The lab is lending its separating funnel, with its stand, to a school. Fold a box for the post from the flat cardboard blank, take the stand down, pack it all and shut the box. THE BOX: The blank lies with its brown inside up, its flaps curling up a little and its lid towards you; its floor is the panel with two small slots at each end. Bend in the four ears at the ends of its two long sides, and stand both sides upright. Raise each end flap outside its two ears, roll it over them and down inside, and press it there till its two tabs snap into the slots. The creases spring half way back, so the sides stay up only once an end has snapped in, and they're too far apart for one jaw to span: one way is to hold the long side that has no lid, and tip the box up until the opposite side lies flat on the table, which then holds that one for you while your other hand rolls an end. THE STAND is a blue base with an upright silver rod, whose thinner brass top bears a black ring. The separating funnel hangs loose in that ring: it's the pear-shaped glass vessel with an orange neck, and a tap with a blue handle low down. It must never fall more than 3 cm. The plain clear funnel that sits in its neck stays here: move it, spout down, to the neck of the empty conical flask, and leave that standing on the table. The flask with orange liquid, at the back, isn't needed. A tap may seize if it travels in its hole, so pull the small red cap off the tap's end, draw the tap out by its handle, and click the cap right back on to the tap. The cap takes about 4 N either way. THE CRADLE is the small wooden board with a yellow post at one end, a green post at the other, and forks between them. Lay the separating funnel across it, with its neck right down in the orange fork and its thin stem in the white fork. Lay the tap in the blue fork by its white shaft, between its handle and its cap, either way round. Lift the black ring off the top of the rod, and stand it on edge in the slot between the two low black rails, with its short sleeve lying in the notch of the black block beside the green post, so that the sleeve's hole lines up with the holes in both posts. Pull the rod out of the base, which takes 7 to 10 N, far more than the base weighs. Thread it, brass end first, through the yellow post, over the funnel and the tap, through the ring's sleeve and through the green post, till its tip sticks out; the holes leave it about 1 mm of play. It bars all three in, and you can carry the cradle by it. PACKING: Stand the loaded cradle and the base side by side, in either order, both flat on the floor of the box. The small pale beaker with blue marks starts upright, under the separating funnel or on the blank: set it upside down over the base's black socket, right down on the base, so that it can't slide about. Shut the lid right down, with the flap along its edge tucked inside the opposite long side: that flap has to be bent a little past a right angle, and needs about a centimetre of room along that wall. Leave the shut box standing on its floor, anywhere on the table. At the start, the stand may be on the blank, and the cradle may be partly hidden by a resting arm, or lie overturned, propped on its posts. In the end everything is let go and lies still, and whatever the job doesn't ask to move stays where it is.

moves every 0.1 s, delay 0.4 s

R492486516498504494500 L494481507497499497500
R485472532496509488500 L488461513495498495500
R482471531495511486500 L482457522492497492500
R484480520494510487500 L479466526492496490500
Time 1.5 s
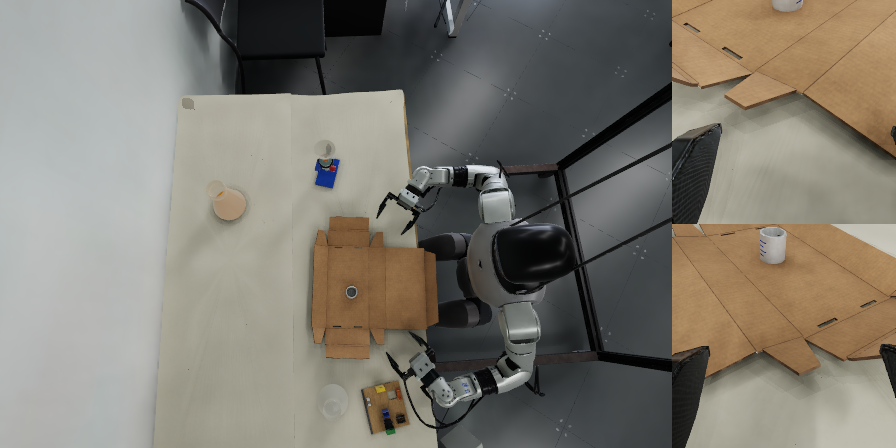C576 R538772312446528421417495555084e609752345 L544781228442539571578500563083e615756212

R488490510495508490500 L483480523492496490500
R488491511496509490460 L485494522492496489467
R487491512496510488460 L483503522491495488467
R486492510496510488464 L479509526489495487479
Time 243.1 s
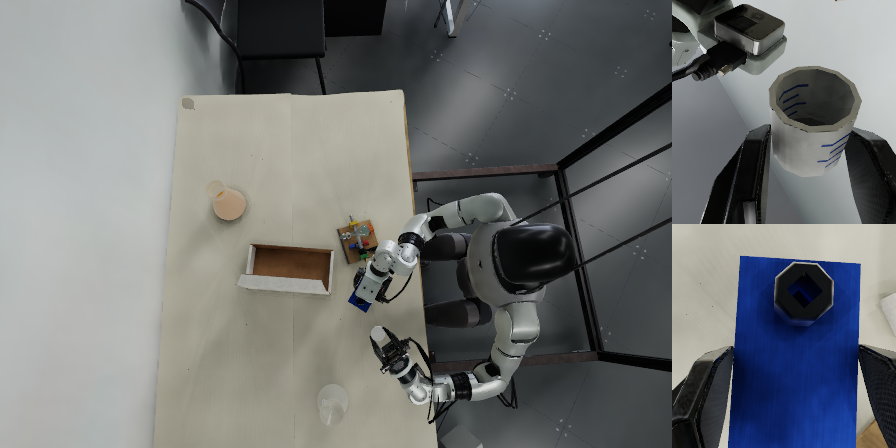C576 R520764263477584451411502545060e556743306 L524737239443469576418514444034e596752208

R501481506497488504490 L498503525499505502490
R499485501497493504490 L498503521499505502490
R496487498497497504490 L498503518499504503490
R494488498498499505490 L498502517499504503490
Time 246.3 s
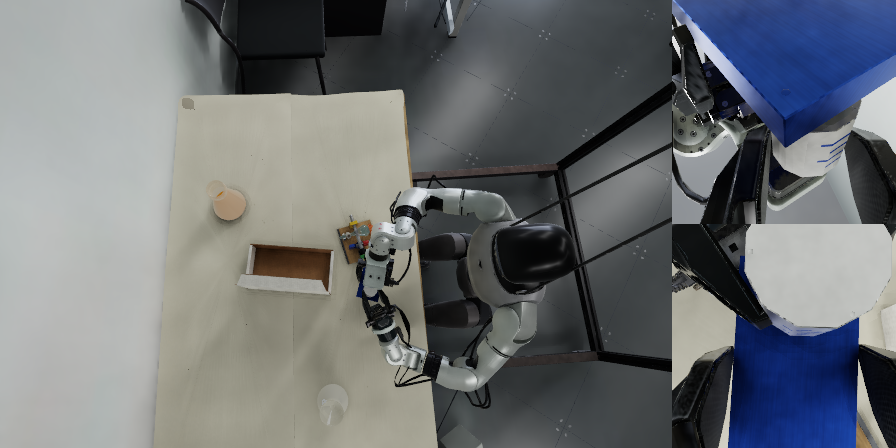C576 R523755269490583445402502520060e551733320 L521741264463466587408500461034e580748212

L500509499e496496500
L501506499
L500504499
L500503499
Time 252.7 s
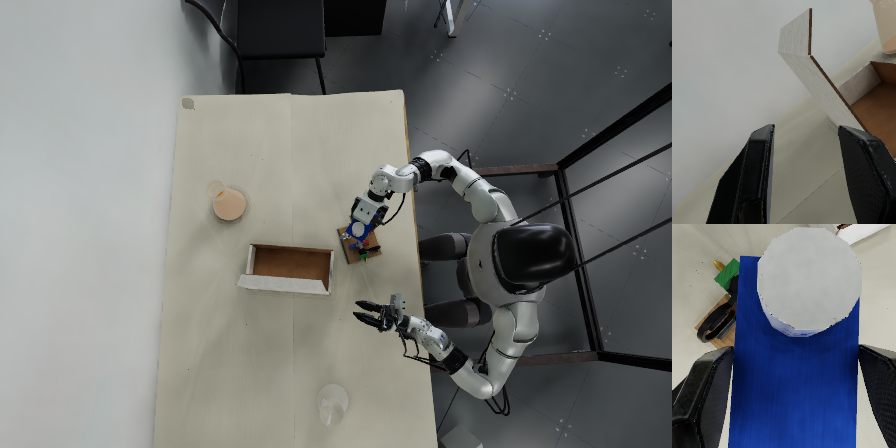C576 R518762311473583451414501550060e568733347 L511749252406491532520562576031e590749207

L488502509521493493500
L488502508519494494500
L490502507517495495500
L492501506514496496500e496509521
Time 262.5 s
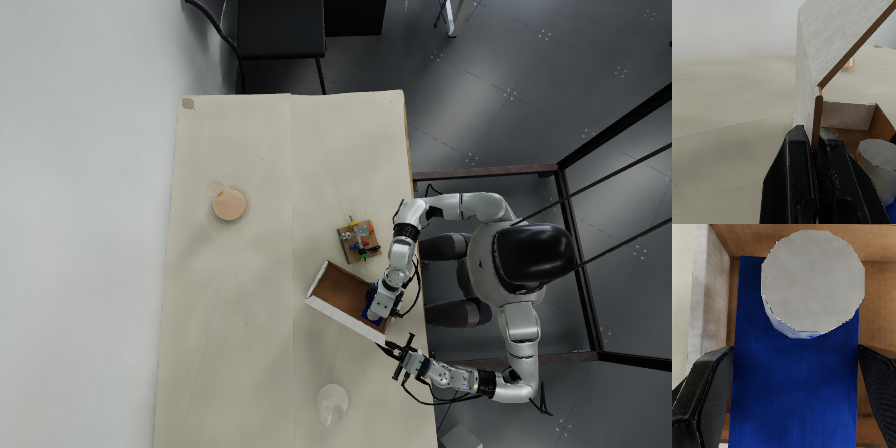C576 R528772253476583450410500544060e552736313 L525753231412502547547494588002e612748205

R501498496
R501498496
R501498497
R501499498
hold
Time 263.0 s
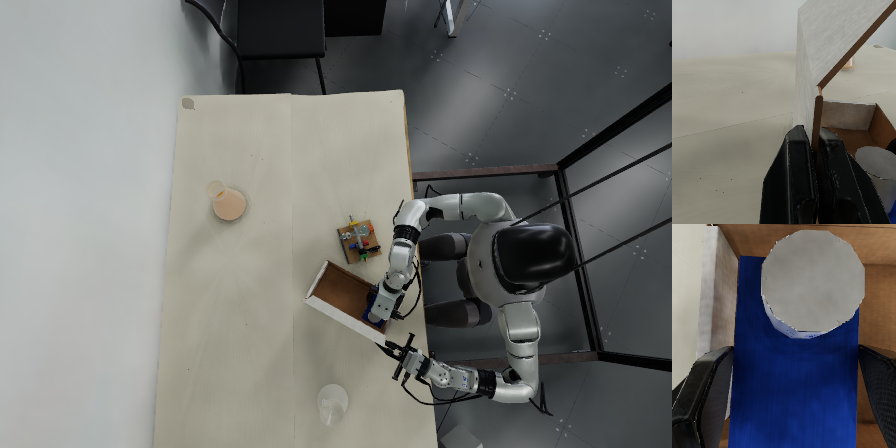C576 R529773252477583449410501543060e552736312 L525753231412502547547494588002e612748205

hold
hold
R495505492 L500500500500500500514
R489511484 L500500500500500500507
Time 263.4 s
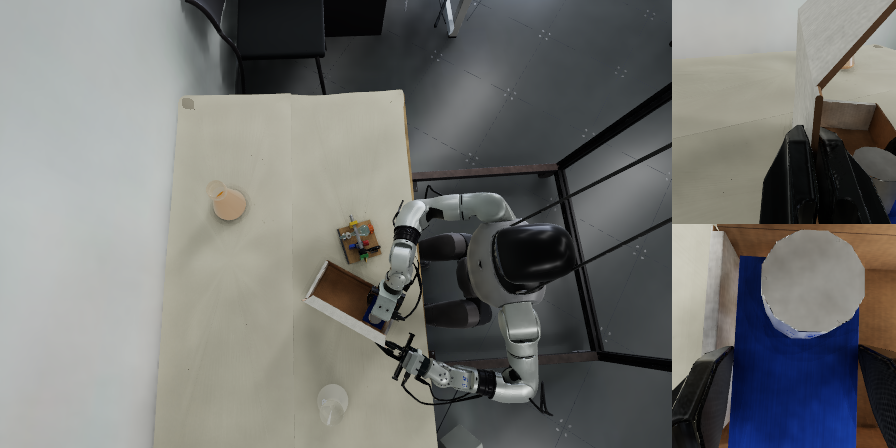C576 R529772251477583449409501542060e552735312 L525753231412502547547494588002e612748205

R489521488
R492526496
R496522502
R499518501
R499516501
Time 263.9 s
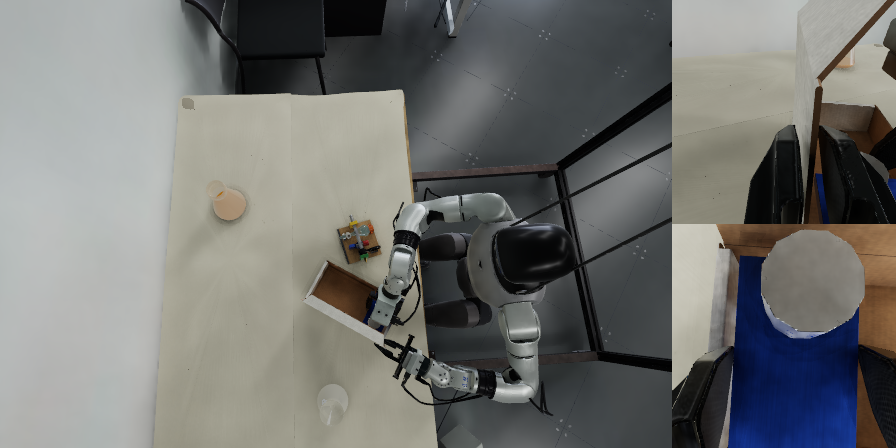C576 R529773248478582448409501541060e551735309 L525753231412502547547493588011e612748205

R500516501
R500514501
R500512502
R500509502
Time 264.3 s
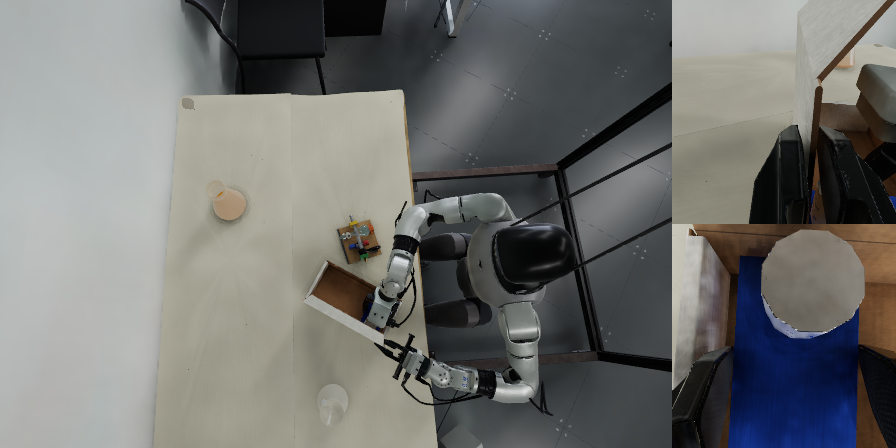C576 R527780246477582448409500542060e552736308 L525753231412502547547493588008e612748205

R500509502
R500510501
R501511501
R501508501
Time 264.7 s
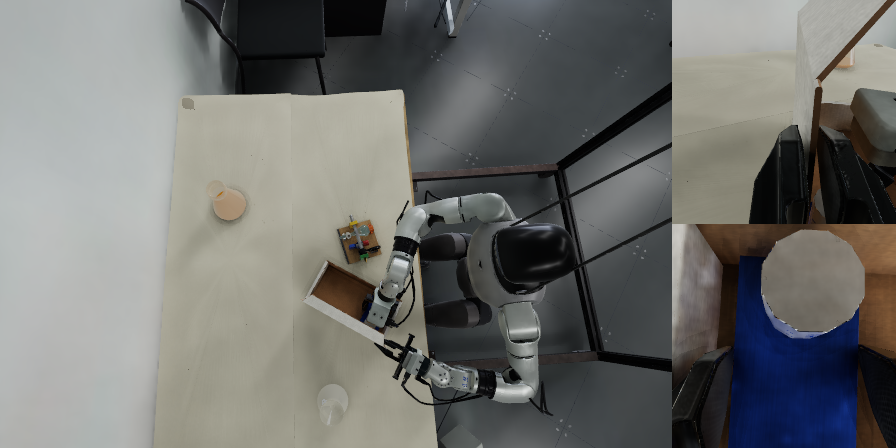C576 R527784246476582448409500542060e553738308 L525753231412502547547493588008e612748205

R501505501
R500504501
R501504502
R501504502
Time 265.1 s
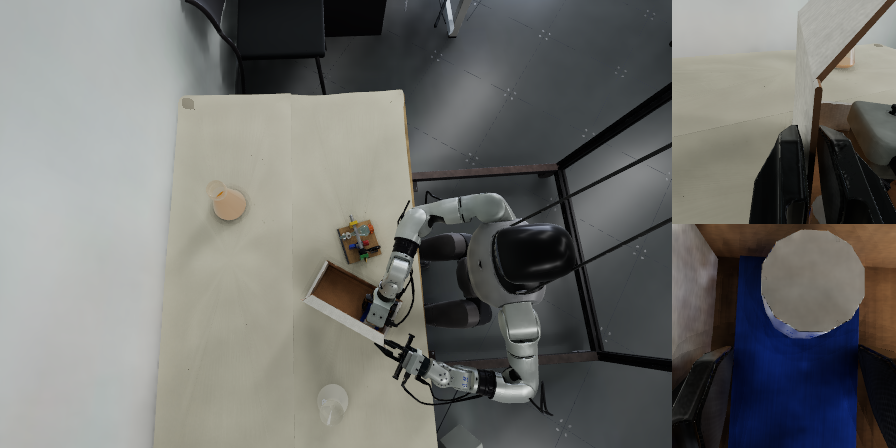C576 R527786246477582448409500542060e553739308 L525753231412502547547493588008e612748205

R501503502
R501503502
R501503502
R501503502
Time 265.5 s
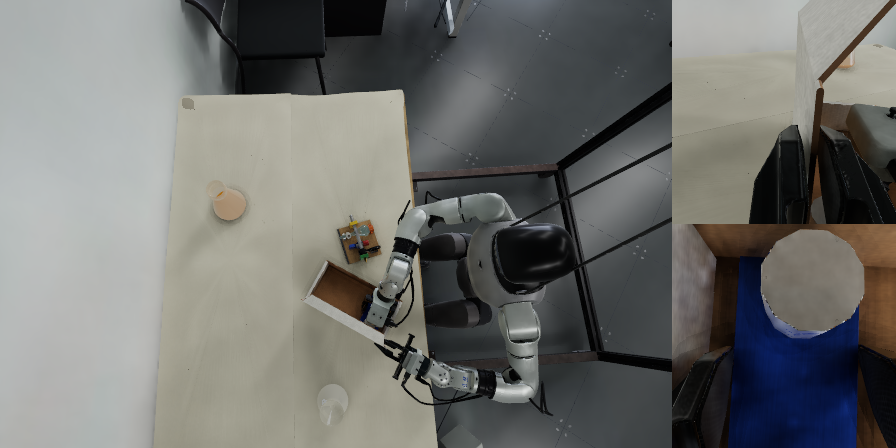C576 R526787246476582448409500542060e554739307 L525753231412502547547493588008e612748205

R501503502501500499514
R501503502501500499509
R501502502501500499506
hold
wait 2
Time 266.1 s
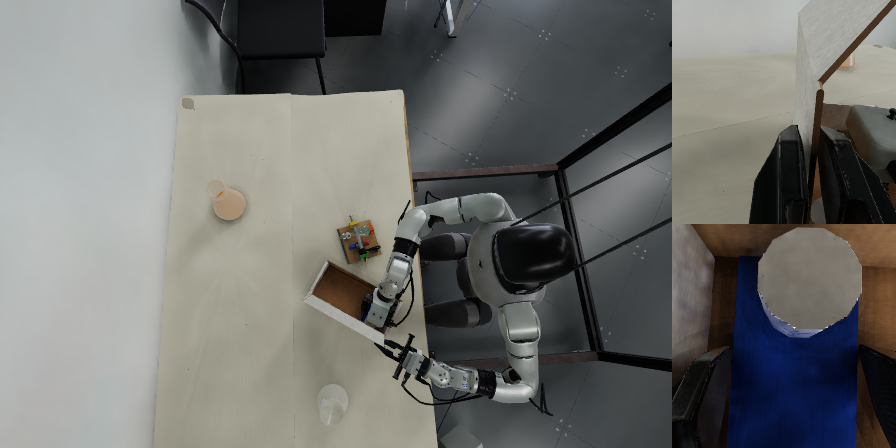C576 R526787246476582448409500542065e554740308 L525753231412502547547493588008e612748205

R501480501
R502461504
R502448509500499501500
R503448514501498501500
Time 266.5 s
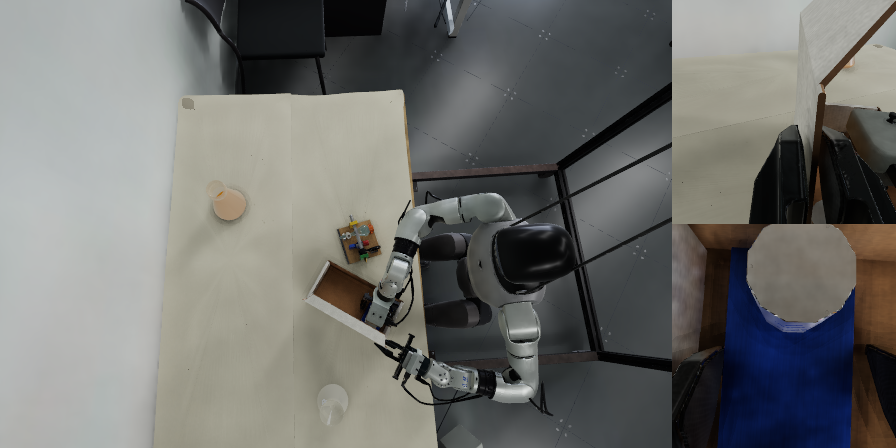C576 R527788247477583449409500542069e553739308 L525753231412502547547493588008e612748205

R501462525505496503500
R500475533508494504500
R497484538510493506500
R499489525507494504500
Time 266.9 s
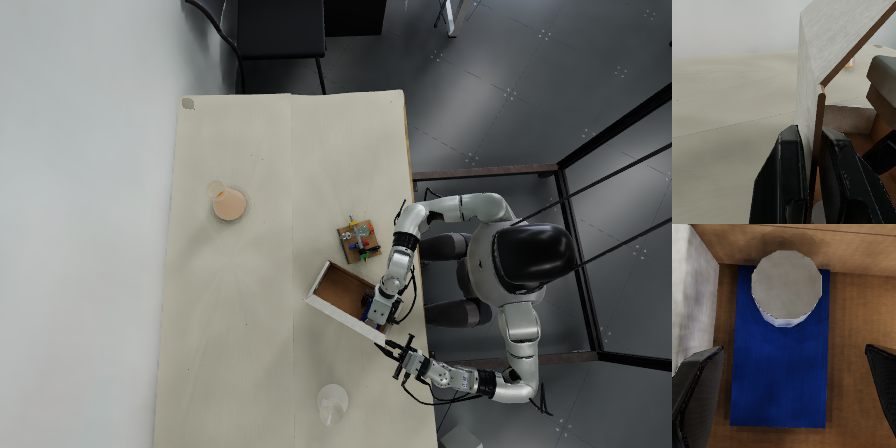C576 R527779249476583450409499542069e552736309 L525753231412502547547493588008e612748205

R499491526508494505460e499475520
R497490530509494506460e501471523
R496488539510494506465
R502495523506494502485
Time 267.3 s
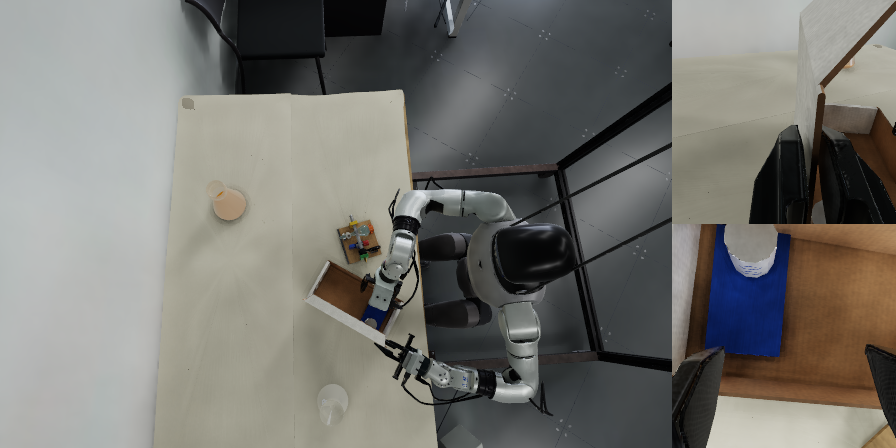C576 R526768261475587457407491536069e550728317 L525753231412502547547493588008e612748205

R497494526508494505495
R495493530510493507500
R492492534511493509500
R493496535513492509500e512479518
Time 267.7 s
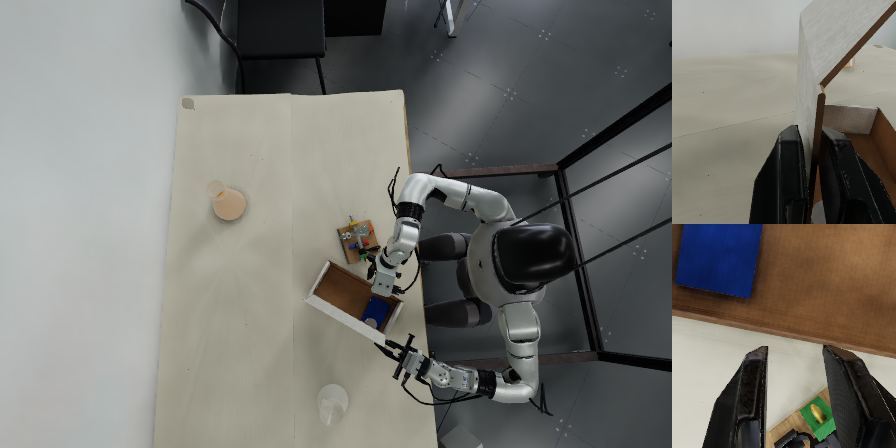C576 R525764273473589465406482528024e551720325 L525753231412502547547493588008e612748205

R493499537514490510500e513480518
R493506538516489511500
R494512534517489510500
R494508520512492508500
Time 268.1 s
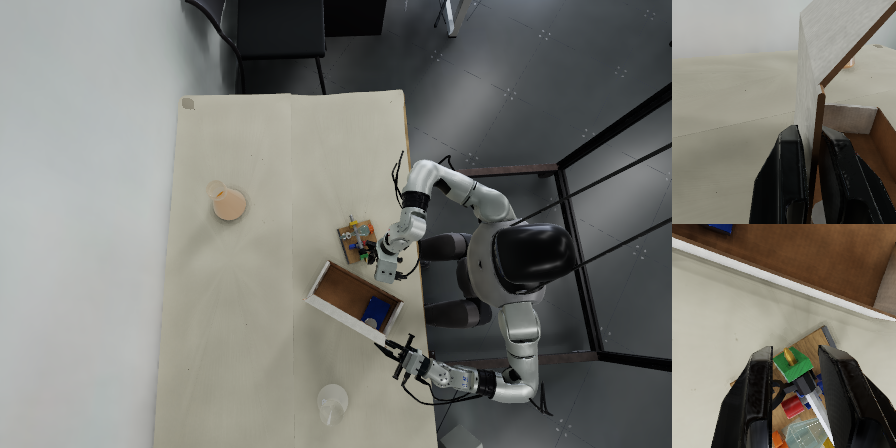C576 R524763283470591473405474517022e553714331 L525753231412502547547493588008e612748205

R494508516510493508500
R494509515510494508500
R493509517510494508500
R494506511507496506500
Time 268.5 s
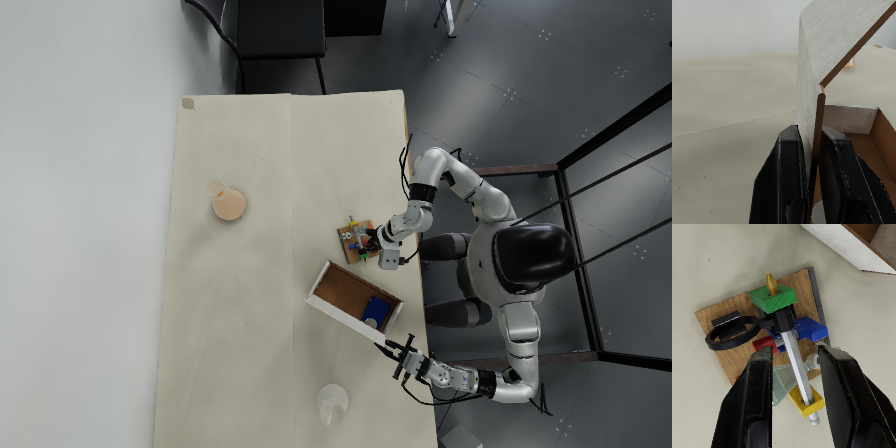C576 R524765295463592485407463499022e557709337 L525753231412502547547493588008e612748205

R494505509505497506500
R494504508505497506500
R495505509506497505500
R495504509505497505500
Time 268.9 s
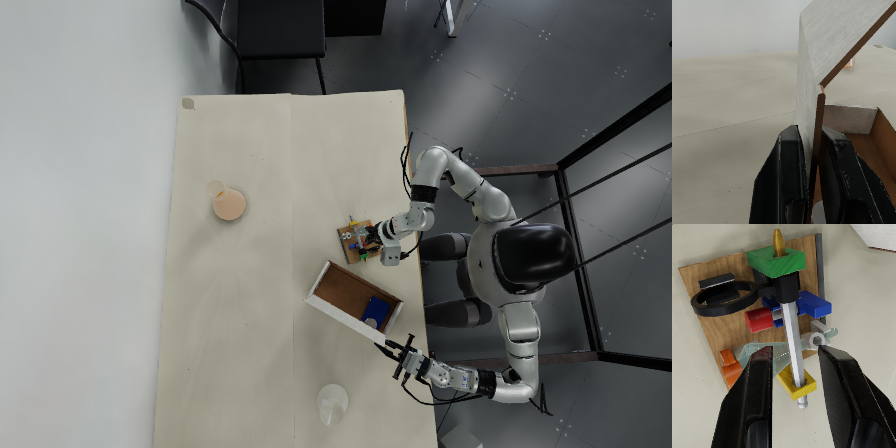C576 R523768300458591493410458487022e558709337 L525753231412502547547493588008e612748205

R495504509505498505500
R495504508505497505500
R495504508505498504500
R495502505503499503500
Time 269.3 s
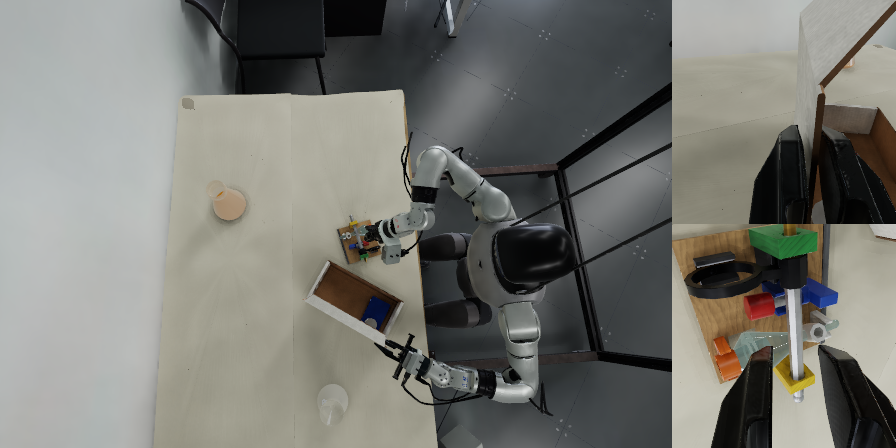C576 R522770303455589496413455480022e558710338 L525753231412502547547493588008e612748205

R496500502
R496499501
R496499501
R496499501
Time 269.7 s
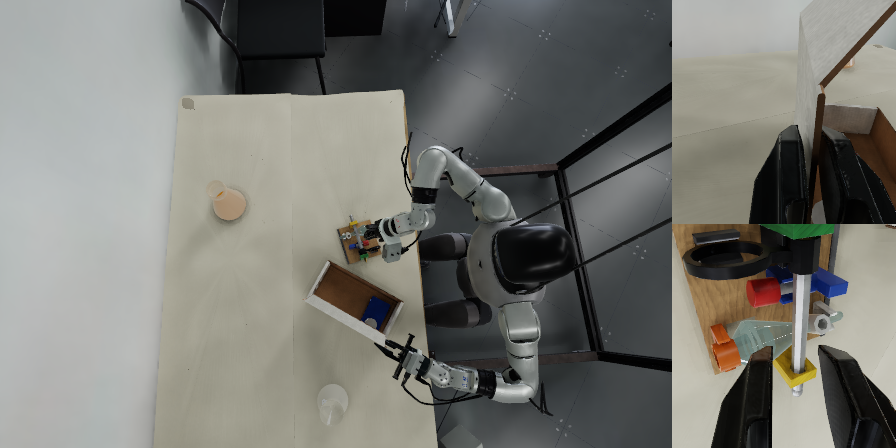C576 R522772305452588499415453475022e558710338 L525753231412502547547493588008e612748205

R496499501
R497499501
hold
hold
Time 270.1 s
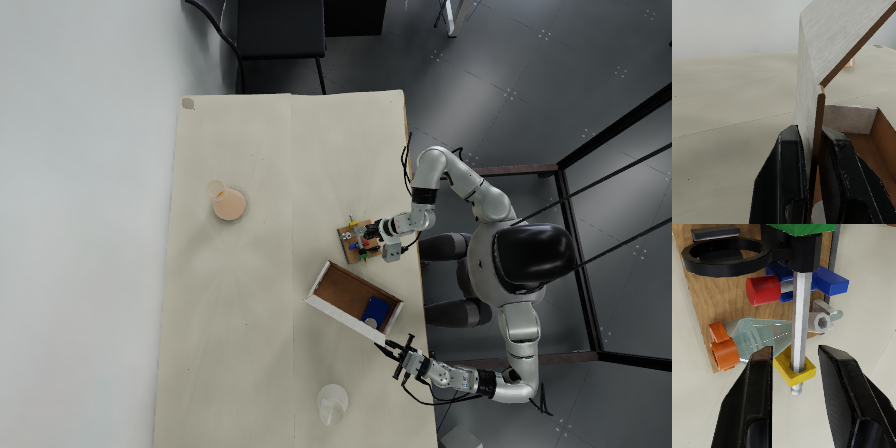C576 R522772305451587500416453474022e557710338 L525753231412502547547493588008e612748205

hold
hold
hold
hold
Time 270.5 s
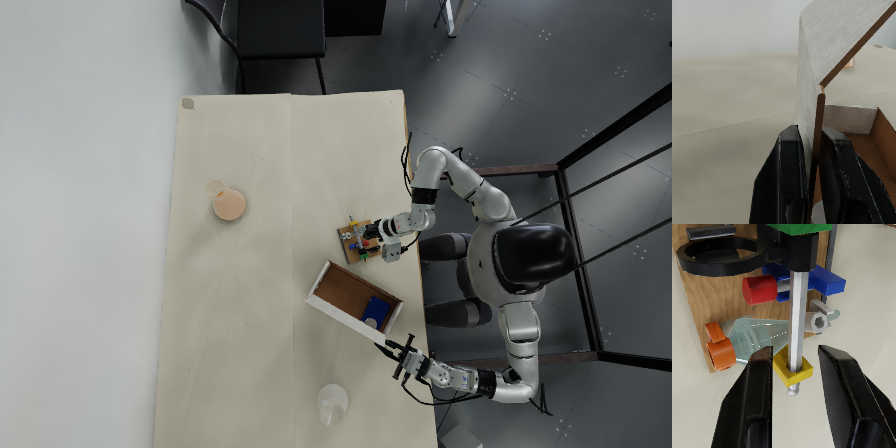C576 R522772305451587500416452474022e557710338 L525753231412502547547493588008e612748205

R495508499
R491514499
R488516498
R489512498
R491510498
R493508498
R494507498
R495507499
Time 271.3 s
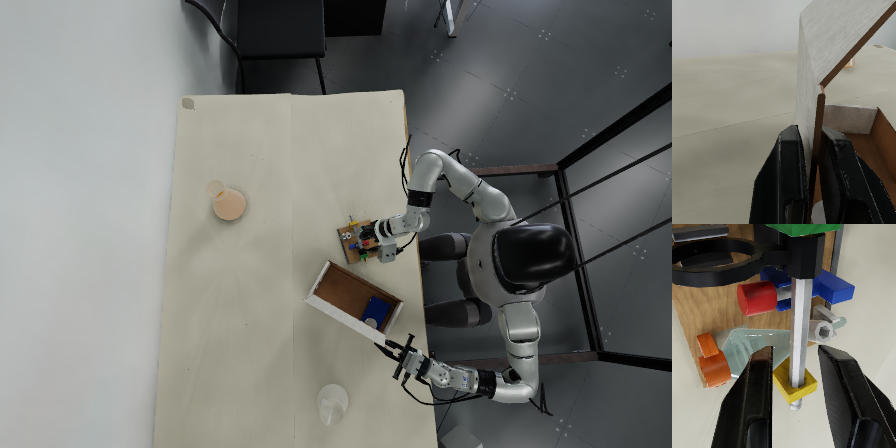C576 R519776305451587500416452475022e556713336 L525753231412502547547493588008e612748205

R495507499
R496507499
R496505498
R498502498
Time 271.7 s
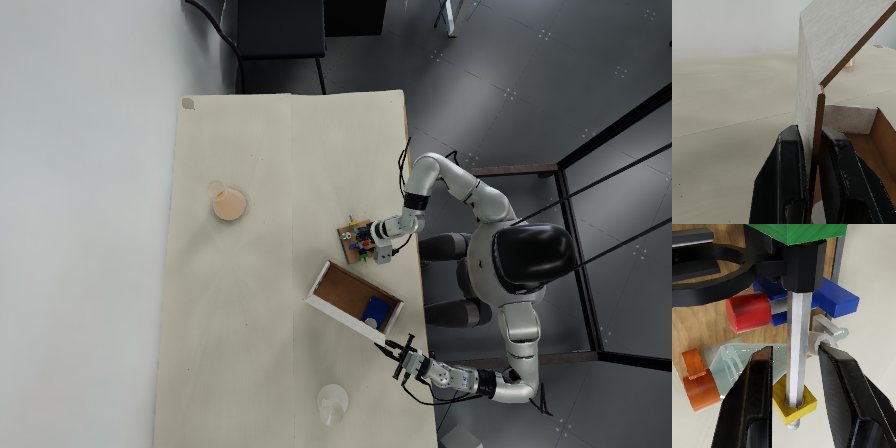C576 R516779305451587500416452475022e555715335 L525753231412502547547493588008e612748205

R499500498
hold
hold
hold
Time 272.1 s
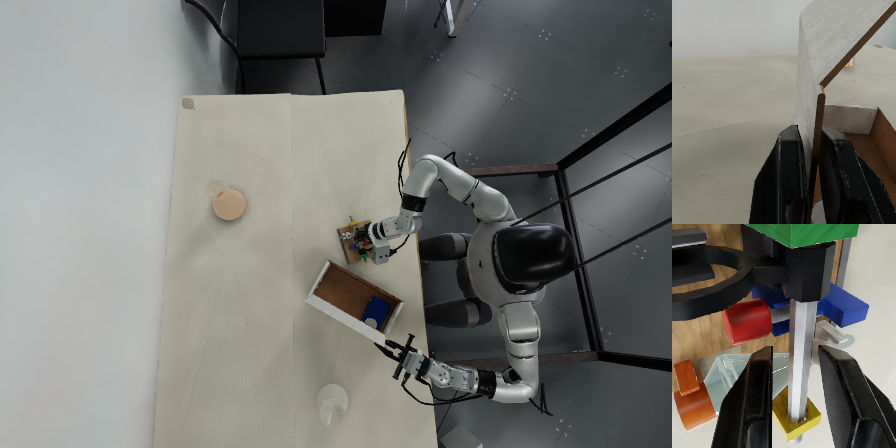C576 R515782305450587500416452475022e555716335 L525753231412502547547493588008e612748205

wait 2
R500500499500499500478
R500500499500499500478
R500500500500499500490
R500500500500500500490
R501500500500500500490
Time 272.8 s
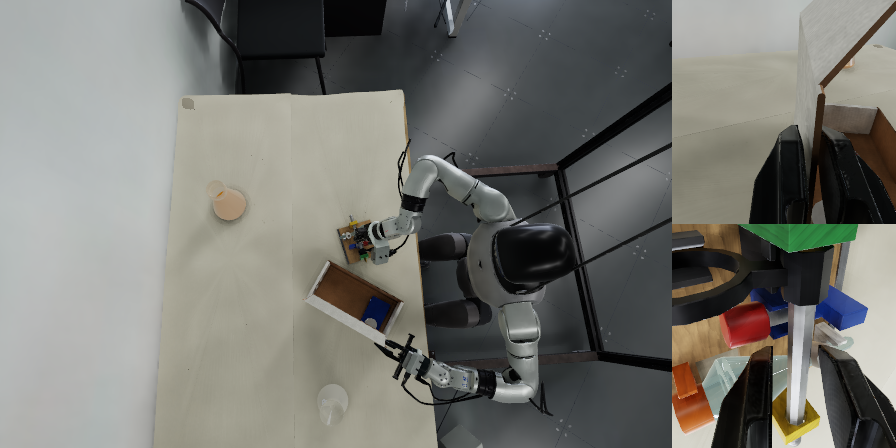C576 R515782305450587500416452475016e555716334 L525753231412502547547493588008e612748205

hold
hold
hold
hold
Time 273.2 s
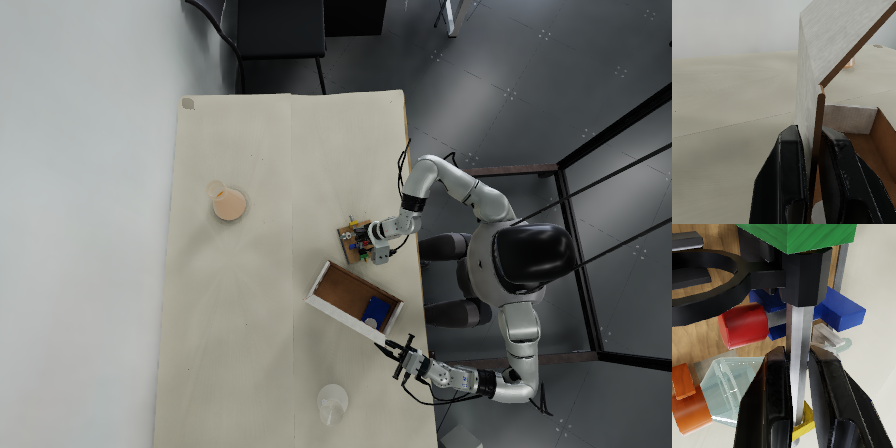C576 R515782305450587500416452474010e555716334 L525753231412502547547493588008e612748205

R500482500
R500464500
R499454498500499500490
R500455495500498500490
R498472482499491499490
R495487471499485499490
R491497462500480500490
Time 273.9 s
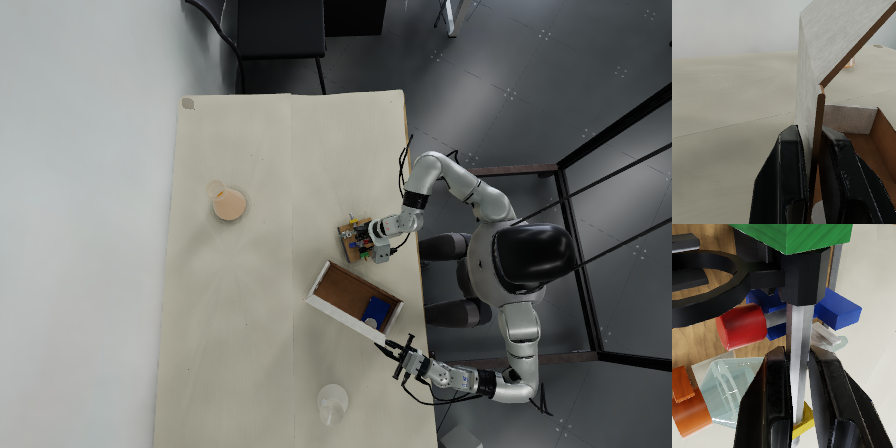C576 R515774305450587500416452474010e556712335 L525753231412502547547493588008e612748205

R487496460500479502490
R486495460500479503490
R486495460499479503490
R486494460499479503490
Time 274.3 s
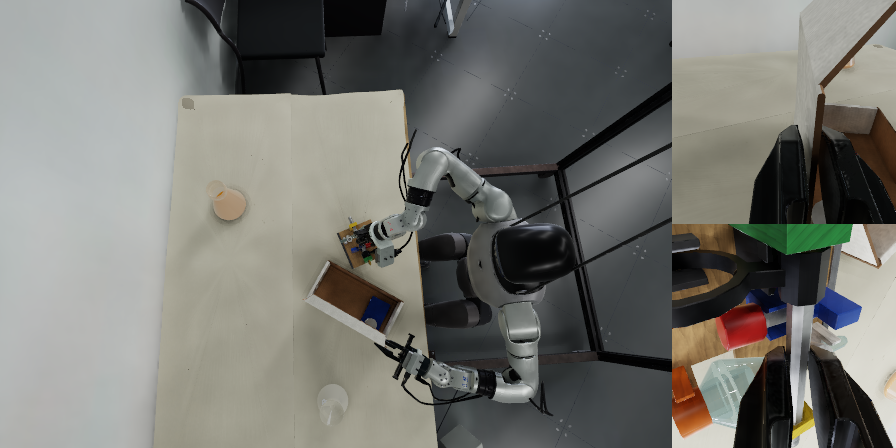C576 R515766298453588493419454464010e556706334 L525753231412502547547493588008e612748205

R486494460499479503490
R489494474500487502490e495507488
R489494477500489502490e495507489
R489493477499489502490
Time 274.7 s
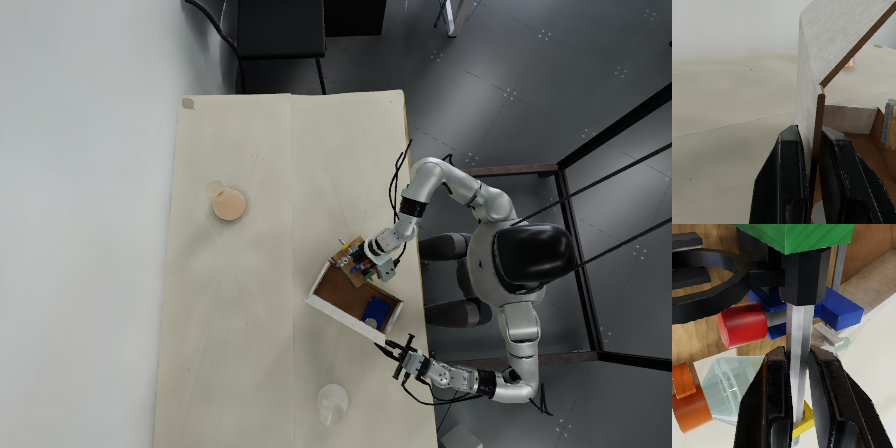C576 R512767284456588481431454444010e553707327 L525753231412502547547493588008e612748205

R490492472498487503490
R492493483498492502490
R493494487499494502490
R494495488499494502490
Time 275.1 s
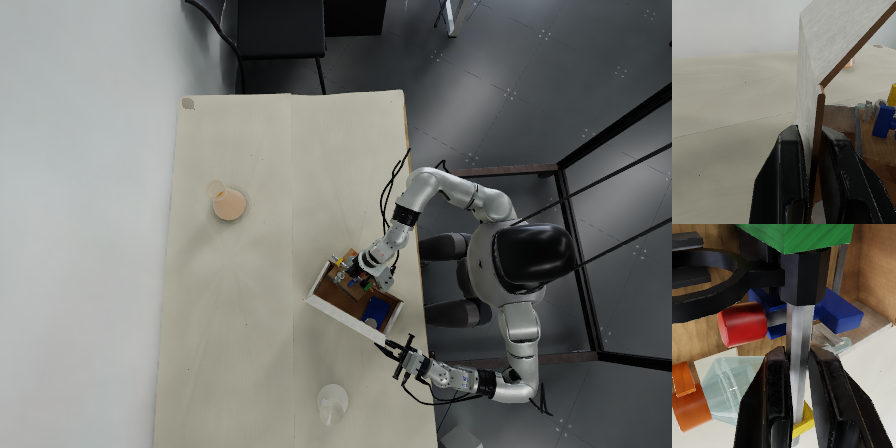C576 R510767274461588474442454433010e551709322 L525753231412502547547493588008e612748205

R494496487499494502490
R494495489499495502490
R494495490498496501490
R494495490499496501490
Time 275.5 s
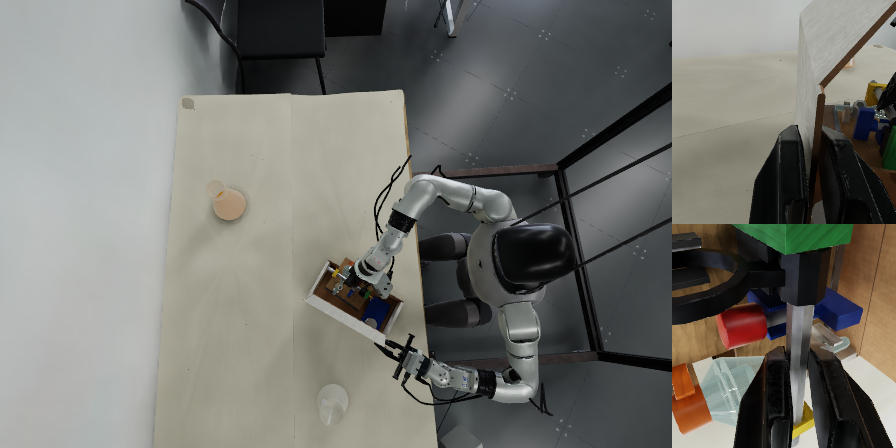C576 R508767268463588469450454427010e549711318 L525753231412502547547493588008e612748205

R494495490499496501490
R494494491499497502490
R495494495
R496495498
